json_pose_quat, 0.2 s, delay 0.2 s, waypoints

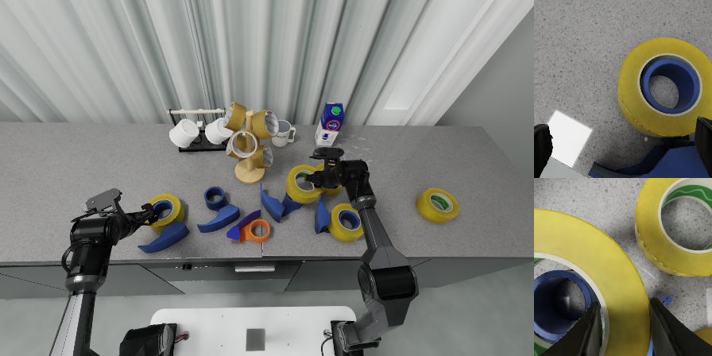R 442 -221 136, 45 6 -89, 1 -100 -6, 28. L 282 358 154, 51 22 -83, 50 -87 8, 99. Camera 0 1 783, 57 -5 -82, -2 -100 4
{"right": {"position": [0.442, -0.221, 0.136], "rotation": [0.030, -0.972, 0.004, -0.234], "gripper": 0.028}, "left": {"position": [0.282, 0.358, 0.154], "rotation": [0.038, -0.922, -0.257, -0.286], "gripper": 0.099}}

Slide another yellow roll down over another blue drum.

{"right": {"position": [0.449, -0.193, 0.152], "rotation": [0.024, -0.963, -0.003, -0.268], "gripper": 0.012}, "left": {"position": [0.282, 0.358, 0.153], "rotation": [0.038, -0.922, -0.256, -0.287]}}
